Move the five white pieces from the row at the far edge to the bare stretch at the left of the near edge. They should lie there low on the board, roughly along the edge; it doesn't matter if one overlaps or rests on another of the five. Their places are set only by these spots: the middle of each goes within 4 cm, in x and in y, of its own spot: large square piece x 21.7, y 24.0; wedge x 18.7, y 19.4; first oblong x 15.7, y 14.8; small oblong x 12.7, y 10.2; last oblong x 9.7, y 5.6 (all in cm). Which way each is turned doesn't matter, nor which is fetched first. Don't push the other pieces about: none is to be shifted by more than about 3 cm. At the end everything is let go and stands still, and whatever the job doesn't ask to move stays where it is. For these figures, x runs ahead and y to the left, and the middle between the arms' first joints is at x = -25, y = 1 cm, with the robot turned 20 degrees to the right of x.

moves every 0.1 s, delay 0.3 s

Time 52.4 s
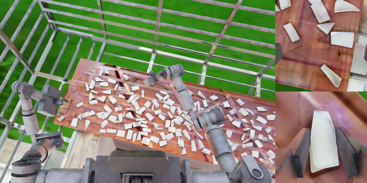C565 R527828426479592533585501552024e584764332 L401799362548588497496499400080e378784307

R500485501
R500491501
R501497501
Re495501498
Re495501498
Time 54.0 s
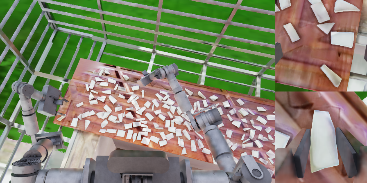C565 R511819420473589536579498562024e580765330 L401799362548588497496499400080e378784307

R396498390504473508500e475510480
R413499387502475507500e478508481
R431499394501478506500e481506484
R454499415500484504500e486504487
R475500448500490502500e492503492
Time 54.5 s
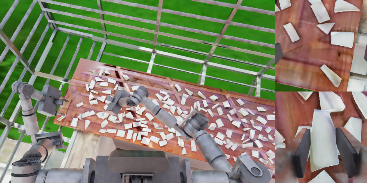C565 R455818374447580528544499590024e568771321 L401799362548588497496499400080e378784307

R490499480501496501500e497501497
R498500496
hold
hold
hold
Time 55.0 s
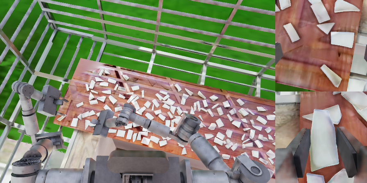C565 R437817343438577516525500597024e563773316 L401799362548588497496499400080e378784307

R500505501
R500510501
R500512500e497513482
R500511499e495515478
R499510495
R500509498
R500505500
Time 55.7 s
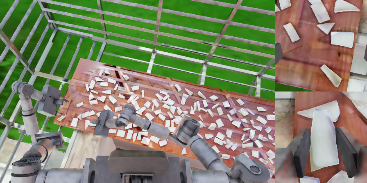C565 R437820344438577517524498597024e562775313 L401799362548588497496499400080e378784307

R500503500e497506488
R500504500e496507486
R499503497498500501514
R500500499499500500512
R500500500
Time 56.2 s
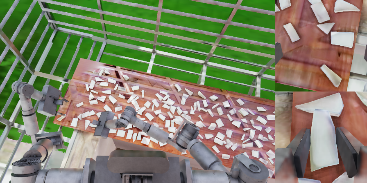C565 R437824344438577517525499597024e561778308 L401799362548588497496499400080e378784307

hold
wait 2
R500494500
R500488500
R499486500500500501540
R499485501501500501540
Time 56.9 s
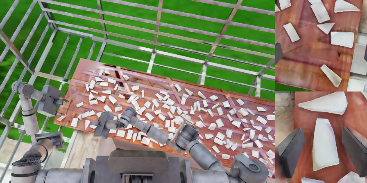C565 R437825343438577516525500597036e560779306 L401799362548588497496499400080e378784307

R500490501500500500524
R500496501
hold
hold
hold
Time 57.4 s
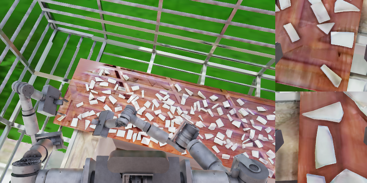C565 R437819343437576516525500597078e560778308 L401799362548588497496499400080e378784307

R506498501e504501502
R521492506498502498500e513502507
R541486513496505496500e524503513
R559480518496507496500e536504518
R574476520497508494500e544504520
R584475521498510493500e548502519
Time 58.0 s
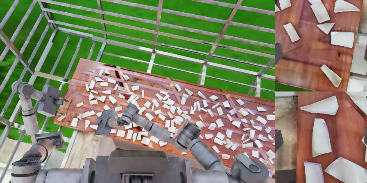C565 R441818343439578515526502597079e562778309 L401799362548588497496499400080e378784307

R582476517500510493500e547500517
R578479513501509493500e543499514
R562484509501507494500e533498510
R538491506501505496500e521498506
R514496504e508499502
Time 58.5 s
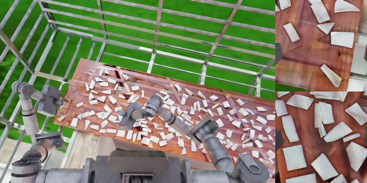C565 R483805351452586519543503590079e585779318 L401799362548588497496499400080e378784307

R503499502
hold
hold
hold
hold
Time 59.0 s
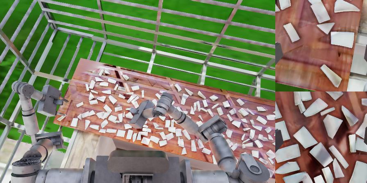C565 R496801353458588522548501588079e593779320 L401799362548588497496499400080e378784307

hold
hold
hold
hold
hold
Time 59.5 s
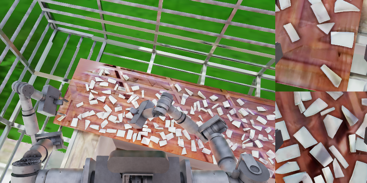C565 R496801353458588522548501588079e593779320 L401799362548588497496499400080e378784307

hold
hold
hold
hold
hold
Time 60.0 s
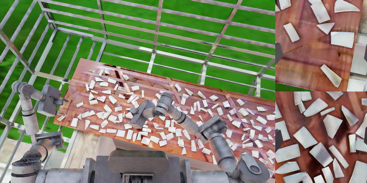C565 R496801353458588522548501588079e593779320 L401799362548588497496499400080e378784307

done
